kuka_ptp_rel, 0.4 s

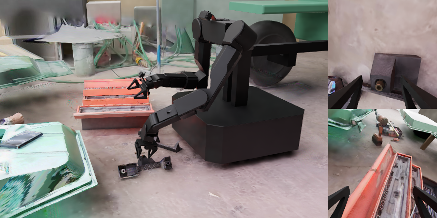R joints 4 13 6 -105 4 1 32, 444 -230 308, 93 0 -36, 12 -95 29, 99. L joints 37 -6 -47 35 -17 -43 -27, 479 95 53, 21 -12 -97, -97 -10 -20, 61. Camera 943 1687 925, -32 -88 -34, -94 34 0

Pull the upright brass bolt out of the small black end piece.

L: PTP_REL {A1 1.17, A2 1.77, A3 -1.26, A4 -5.13, A5 -1.54, A6 1.80, A7 3.62}
L: GRIP(60.1)
